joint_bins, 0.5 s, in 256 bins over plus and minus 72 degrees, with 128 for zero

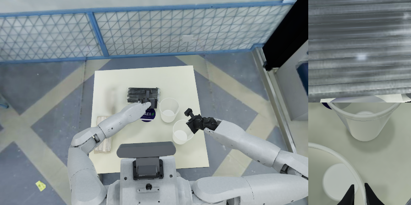R joints -43 -85 73 130 -75 -37 -6, 409 -240 195, 36 41 -84, 68 -73 -6, 12. L joints 45 26 -72 -83 103 33 -59, 627 6 31, 42 -6 -91, -12 -99 1, 89. Camera 29 -25 1386, 41 -1 -91, -5 -100 -1

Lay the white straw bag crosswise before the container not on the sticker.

128 128 128 128 128 128 128 0 143 137 113 117 143 127 129 94
